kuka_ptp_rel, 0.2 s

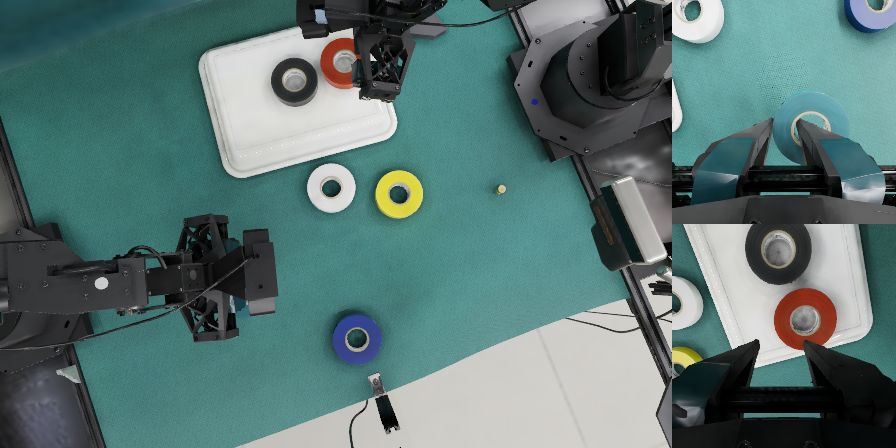R joints -22 -5 36 1 40 2, 128 -135 106, 11 28 -95, 93 -37 0, 44. L joints -15 -4 38 0 35 0, -90 118 94, -9 -34 -94, -97 25 0, 22. Camera -124 -6 719, 9 -3 -100, -36 -93 0

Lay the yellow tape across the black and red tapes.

R: PTP_REL {A1 4.73, A2 -0.91, A3 2.12, A4 0.23, A5 -0.99, A6 -0.56}
R: GRIP(44.2)
L: PTP_REL {A1 8.11, A2 0.57, A3 -0.98, A4 0.22, A5 0.26, A6 -0.51}
L: GRIP(0.0)
